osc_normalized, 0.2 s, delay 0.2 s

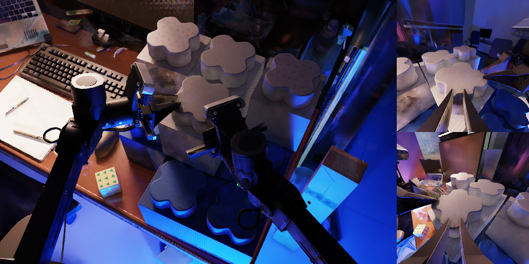R 457 -45 359, 90 35 -25, 36 -93 1, 20. L 501 40 361, 34 -92 -18, -93 -35 6, 19. Camera 24 -10 994, 53 0 -85, -2 -100 -1

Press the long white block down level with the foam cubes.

[-0.146, -0.056, 0.132, 0.031, -0.079, -0.005, -1.00, -0.054, 0.146, 0.113, -0.055, -0.024, 0.003, -1.00]
